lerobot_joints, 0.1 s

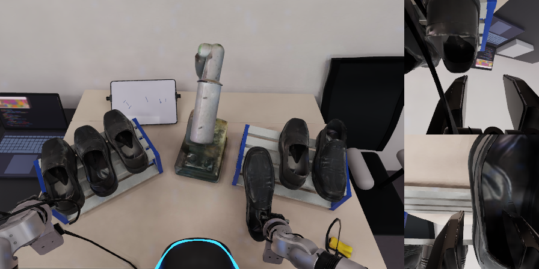R joints -77 -109 90 -48 -58 -3 45, 247 -226 107, 60 -12 -79, 16 99 -3, 36. L joints -117 118 -76 7 35 -71 -65, 237 384 264, 60 43 -68, -55 84 5, 34. Camera 1 3 837, 61 -3 -79, -2 -100 2
{"right_j1.pos": -76.6, "right_j2.pos": -109.0, "right_j3.pos": 90.0, "right_j4.pos": -47.9, "right_j5.pos": -58.0, "right_j6.pos": -3.1, "right_j7.pos": 44.7, "right_grip.pos": 41, "left_j1.pos": -116.7, "left_j2.pos": 117.8, "left_j3.pos": -75.6, "left_j4.pos": 7.1, "left_j5.pos": 35.4, "left_j6.pos": -71.2, "left_j7.pos": -65.0, "left_grip.pos": 40}

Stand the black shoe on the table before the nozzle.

{"right_j1.pos": -75.2, "right_j2.pos": -108.2, "right_j3.pos": 91.4, "right_j4.pos": -47.5, "right_j5.pos": -61.6, "right_j6.pos": 0.0, "right_j7.pos": 43.5, "right_grip.pos": 42, "left_j1.pos": -116.7, "left_j2.pos": 117.8, "left_j3.pos": -75.6, "left_j4.pos": 7.1, "left_j5.pos": 35.4, "left_j6.pos": -71.2, "left_j7.pos": -65.0, "left_grip.pos": 40}
